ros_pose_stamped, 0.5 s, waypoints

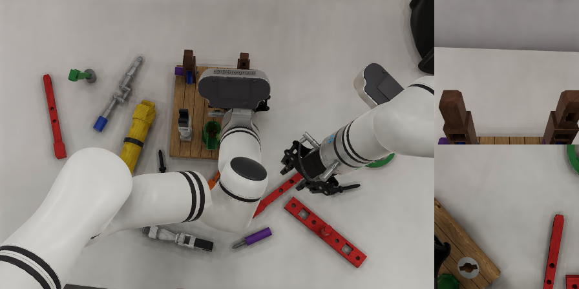R 331 -91 89, -3 29 -96, -61 -77 -21, 29. L 487 7 47, 70 2 -71, 3 -100 0, 8. Camera 105 10 1018, 27 3 -96, 10 -99 0
right_pose: {position: {x: 0.3315, y: -0.0910, z: 0.0886}, orientation: {x: -0.938, y: 0.315, z: 0.059, w: 0.133}}
right_gripper: {position: 0.0288}
left_pose: {position: {x: 0.4871, y: 0.0072, z: 0.0467}, orientation: {x: -0.925, y: -0.016, z: -0.381, w: 0.007}}
left_gripper: {position: 0.0076}

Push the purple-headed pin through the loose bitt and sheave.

right_pose: {position: {x: 0.2616, y: -0.0760, z: 0.0986}, orientation: {x: -0.853, y: 0.493, z: 0.149, w: 0.086}}
right_gripper: {position: 0.0282}
left_pose: {position: {x: 0.4865, y: 0.0073, z: 0.0467}, orientation: {x: -0.925, y: -0.020, z: -0.379, w: 0.006}}
left_gripper: {position: 0.0000}
